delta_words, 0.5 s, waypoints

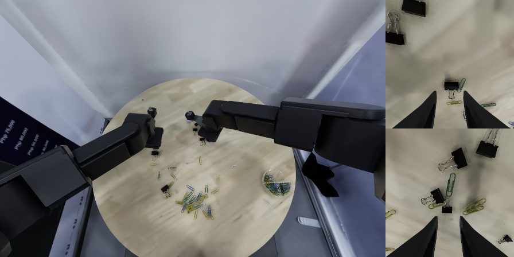R 64 614 302, 0 100 0, 49 0 87, 29. L -157 593 259, 0 100 3, 100 0 -10, 36. Base. Camera 645, -1 87 49, 100 1 0

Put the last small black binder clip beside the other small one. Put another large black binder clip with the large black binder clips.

R right 0 tipaway 0 open 1 L right 2 down 16 near 14 tipnear 2 open 1 B500500500
